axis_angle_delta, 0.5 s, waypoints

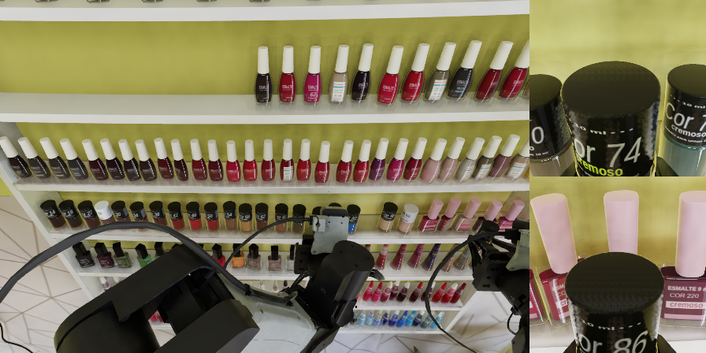R 422 -408 42, 98 0 -17, 0 -100 -1, 28. L 449 -103 42, 99 0 -17, -1 -100 -2, 28. Camera 50 -14 505, 77 3 -63, 3 -100 -1

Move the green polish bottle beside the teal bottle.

right position: 0.0 0.0 0.0; gripper: 1.8
left position: 2.7 -0.1 -1.4; rotation: 0.57 -0.54 0.62 0.4; gripper: 1.7
